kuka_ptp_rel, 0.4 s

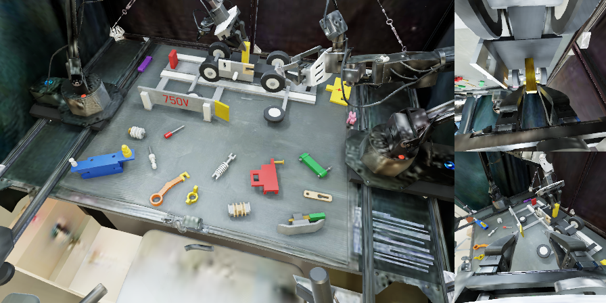R joints 8 -44 59 -78 31 97, 57 -155 253, 37 87 -34, 89 -44 -15, 59. L joints 41 21 -1 -30 46 -124, 282 -1 141, -1 -57 -82, 100 0 -1, 22. Camera -563 -161 708, 57 15 -81, 25 -97 -1

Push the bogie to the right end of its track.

L: PTP_REL {A1 -2.73, A2 4.91, A3 -8.30, A4 2.99, A5 1.53, A6 -5.39}
L: GRIP(15.7)
